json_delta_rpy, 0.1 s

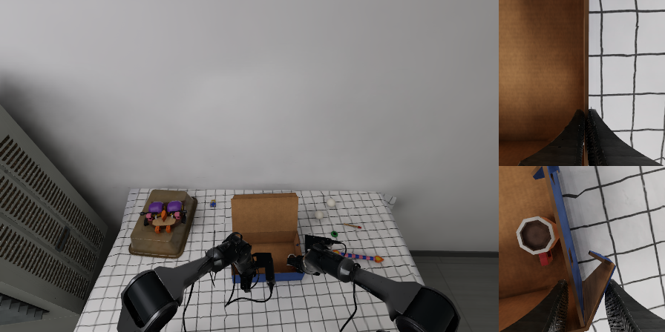R 243 -151 85, 22 -5 -97, -14 -99 1, 27. L 215 45 88, 1 -17 -99, -100 -6 -1, 3. Camera -67 48 936, 69 1 -73, 1 -100 0

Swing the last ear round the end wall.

{"right": {"position": {"x": 0.3, "y": 0.5, "z": -0.1}, "rotation": {"roll": 0.2, "pitch": 0.0, "yaw": 2.0}, "grip": 0.21}, "left": {"grip": 0.00}}
